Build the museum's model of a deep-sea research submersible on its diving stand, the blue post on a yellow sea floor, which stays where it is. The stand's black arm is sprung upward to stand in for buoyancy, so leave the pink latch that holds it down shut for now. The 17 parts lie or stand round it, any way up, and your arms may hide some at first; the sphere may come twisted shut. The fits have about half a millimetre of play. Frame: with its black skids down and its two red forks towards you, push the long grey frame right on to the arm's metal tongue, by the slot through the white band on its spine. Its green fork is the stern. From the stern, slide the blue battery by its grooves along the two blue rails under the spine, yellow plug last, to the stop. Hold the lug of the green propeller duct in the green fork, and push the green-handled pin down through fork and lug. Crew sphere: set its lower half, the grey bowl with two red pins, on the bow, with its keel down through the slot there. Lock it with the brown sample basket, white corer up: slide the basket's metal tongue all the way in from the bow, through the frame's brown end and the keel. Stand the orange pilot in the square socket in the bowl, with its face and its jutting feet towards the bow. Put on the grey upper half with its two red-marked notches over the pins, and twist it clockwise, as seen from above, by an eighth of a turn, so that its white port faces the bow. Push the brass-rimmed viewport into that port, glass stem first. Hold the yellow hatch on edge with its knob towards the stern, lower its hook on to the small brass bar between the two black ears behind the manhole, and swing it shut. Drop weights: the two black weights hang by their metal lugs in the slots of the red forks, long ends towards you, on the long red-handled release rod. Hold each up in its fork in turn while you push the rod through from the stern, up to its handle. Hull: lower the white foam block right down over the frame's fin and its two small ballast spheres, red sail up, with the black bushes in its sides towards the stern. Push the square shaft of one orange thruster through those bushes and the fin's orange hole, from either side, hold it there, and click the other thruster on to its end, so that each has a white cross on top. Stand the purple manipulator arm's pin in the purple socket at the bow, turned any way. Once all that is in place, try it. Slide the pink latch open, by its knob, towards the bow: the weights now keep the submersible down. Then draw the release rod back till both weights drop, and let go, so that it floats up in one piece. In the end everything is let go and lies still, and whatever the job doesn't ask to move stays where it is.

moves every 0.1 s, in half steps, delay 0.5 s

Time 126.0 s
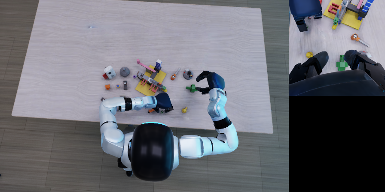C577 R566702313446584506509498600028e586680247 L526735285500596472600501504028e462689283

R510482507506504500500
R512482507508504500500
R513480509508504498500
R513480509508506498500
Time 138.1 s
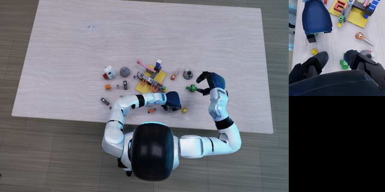C577 R566700312449586502506501600028e586677246 L537737290497597474600502493024e476688285

R471536480502476500500 L467436524477486489500
R469542476500472500500 L463436522477486489500
R467544476500470500500 L461434526479486489500
R467544476500470500500 L459436526479488489500
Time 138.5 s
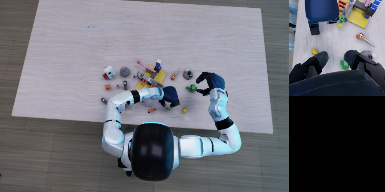C577 R565703310449586499501502600028e586678245 L532728294499594466600501498024e470684287

R462548472500470502500 L456434529481486487500
R464546472500472502500 L454438529481486487500
R464546470498472502500 L450440529483484487500
R462546470498470502500 L447442525483486485500
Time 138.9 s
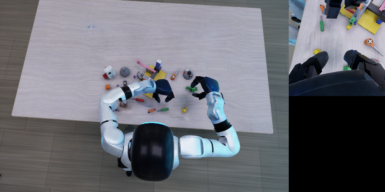C577 R560709307450586492486501599028e586680242 L524719299506589455600498508024e462681288

R462546470498470502500 L445446527485486487500
R462548468498470502500 L441452525487484487500
R462546470500470502500 L437454526489484487500
R462544472498470502500 L435456524489484487500
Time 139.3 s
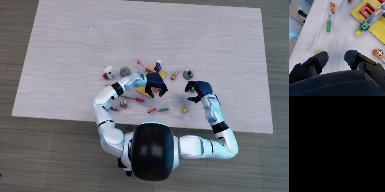C577 R555716303452586485470500596028e585682241 L516710303514584447599494516024e454677287

R462544470498470502500 L437456520493486486500
R460546468498470502500 L429460520495484488500
R462546468498470502500 L431462516497486488500e471498476
R466542472498478502500 L429464514501486490500e470498474
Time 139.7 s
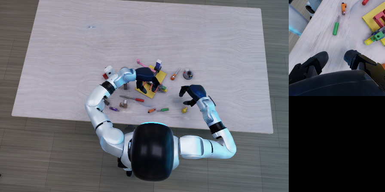C577 R550723299456586477455501589028e584684241 L504703308523578442596491526025e448674284

R468542472498484502500 L425460512506486492500
R470536474498488504500 L426460510508488494500
R479522481498490504500 L426466502508488496500
R485510489498494504500 L422470498510490497500
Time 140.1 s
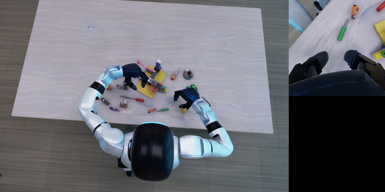C577 R545731295461587470441501580028e582687242 L492698311531574441593489534025e442672280

R488502493 L424470496512490499500
R488502493 L425476490514492501500
R488500495 L423482480516492505500
R488500495 L427484478518492507500
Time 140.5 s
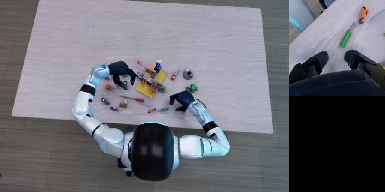C577 R541737292464587467435502576028e581690243 L480694311535575444591486539025e438671276

R488500493 L434492470523496511500
R488500493 L444500463523498513500
R488500493 L450504463523500517500
R488500493 L469500476517502511500
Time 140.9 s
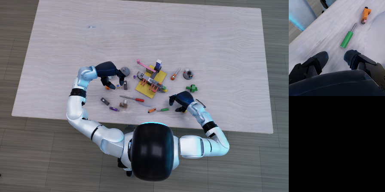C577 R541737291464587467434502575028e580690243 L466692309535580451590487543025e433668271

R488500493 L479504479515502509500
R488500493 L485508481511502509500
R490500495 L485510479511502511500
R494500496 L489504485511502509500
